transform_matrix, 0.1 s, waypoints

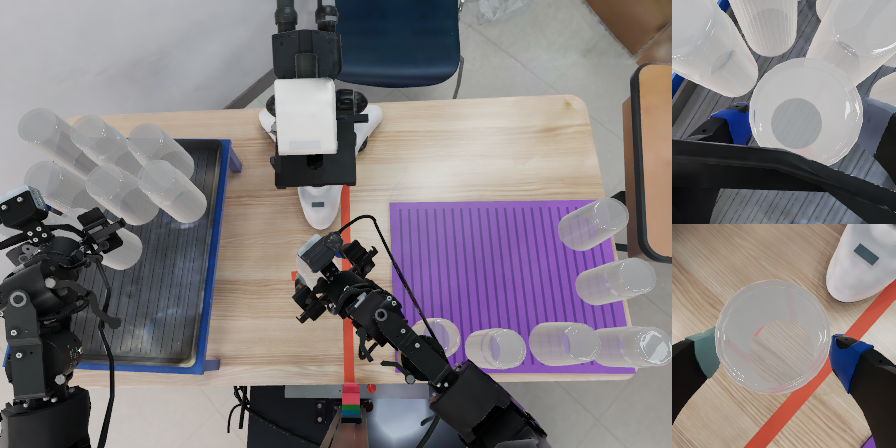R 290 55 124, 51 48 -71, 68 -73 -1, 67. L 320 402 259, 59 33 -74, 49 -87 0, 60. Camera 141 -13 868, 29 4 -96, 0 -100 -5
right matrix: 0.524 0.681 0.511 0.290 0.481 -0.732 0.483 0.055 0.703 -0.007 -0.711 0.124; gripper: 0.067
left matrix: 0.647 0.485 0.588 0.320 0.358 -0.874 0.328 0.402 0.673 -0.002 -0.739 0.259; gripper: 0.060

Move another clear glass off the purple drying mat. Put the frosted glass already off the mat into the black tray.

right matrix: 0.502 0.706 0.500 0.291 0.493 -0.709 0.505 0.074 0.711 -0.007 -0.704 0.123; gripper: 0.050
left matrix: 0.613 0.536 0.581 0.325 0.385 -0.844 0.373 0.421 0.690 -0.005 -0.724 0.265; gripper: 0.046
